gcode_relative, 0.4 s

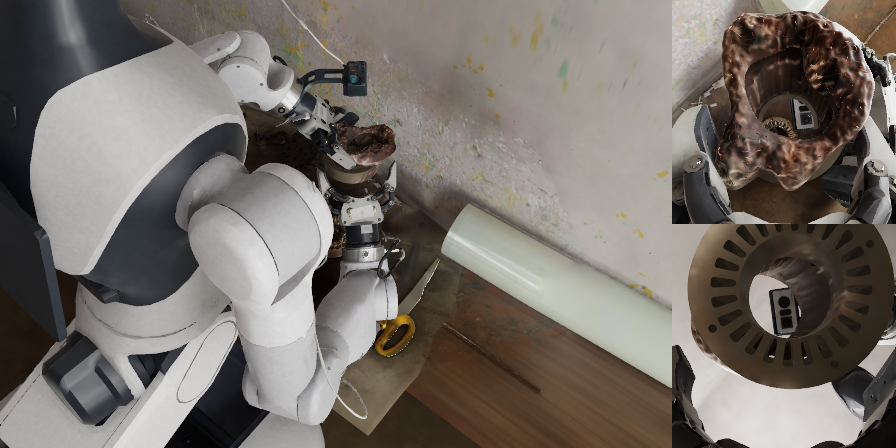R 380 -64 277, 49 54 69, -73 68 -1, 126. L 398 -40 282, 46 -56 -69, -75 -66 3, 96. Camera -308 -610 1114, 50 43 -75, 66 -75 0

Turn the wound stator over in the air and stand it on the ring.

T1 G91 G1 X-23.2 Y-28.2 Z-5.2 A-2.5 B-0.6 C-0.1 S126.2
T2 G91 G1 X-0.6 Y0.9 Z-4.5 A0.0 B0.1 C-0.1 S54.5
